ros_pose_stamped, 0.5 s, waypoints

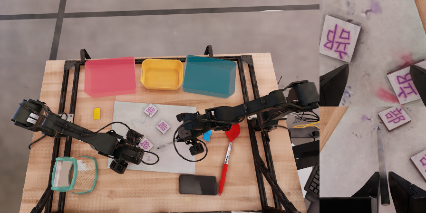R -64 -82 79, -21 60 -77, 95 30 -2, 8. L -110 125 49, 2 -22 -98, -87 47 -12, 68. Camera -220 -9 972, 33 1 -94, -3 -100 -2
right_pose: {position: {x: -0.0643, y: -0.0821, z: 0.0789}, orientation: {x: -0.558, y: -0.757, z: -0.191, w: 0.281}}
right_gripper: {position: 0.0080}
left_pose: {position: {x: -0.1103, y: 0.1253, z: 0.0486}, orientation: {x: 0.504, y: -0.857, z: 0.099, w: 0.048}}
left_gripper: {position: 0.0680}

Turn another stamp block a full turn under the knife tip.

right_pose: {position: {x: -0.0544, y: -0.0694, z: 0.0933}, orientation: {x: -0.617, y: -0.732, z: -0.188, w: 0.221}}
right_gripper: {position: 0.0000}
left_pose: {position: {x: -0.0858, y: 0.0843, z: 0.0492}, orientation: {x: 0.837, y: -0.518, z: 0.158, w: 0.076}}
left_gripper: {position: 0.0686}
